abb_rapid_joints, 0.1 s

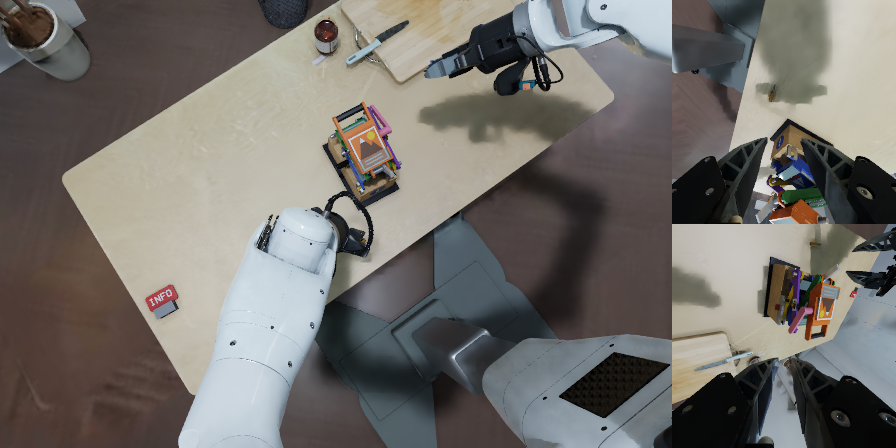R joints 6 -33 -9 -91 -37 -42 20, 540 -131 263, 38 56 -74, -17 83 54, 14. L joints -35 -49 63 -106 85 -24 20, 404 129 137, 10 -38 -92, 87 48 -11, 41. Camera 304 207 903, 14 -9 -99, -52 -85 0
T_ROB_R: MoveAbsJ [6.1,-33.5,-9.5,-90.9,-37.4,-42.3,20.2], vmax, fine, tool0;
T_ROB_R: g_MoveTo 13.9;
T_ROB_L: MoveAbsJ [-35.4,-49.4,62.9,-105.8,85.5,-24.2,19.7], vmax, fine, tool0;
T_ROB_L: g_MoveTo 40.5;

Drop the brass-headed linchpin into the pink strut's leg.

T_ROB_R: MoveAbsJ [6.2,-33.6,-9.4,-90.8,-37.4,-42.4,20.1], vmax, fine, tool0;
T_ROB_R: g_MoveTo 12.9;
T_ROB_L: MoveAbsJ [-34.4,-52.9,63.8,-107.1,91.8,-22.8,20.6], vmax, fine, tool0;
T_ROB_L: g_MoveTo 40.2;
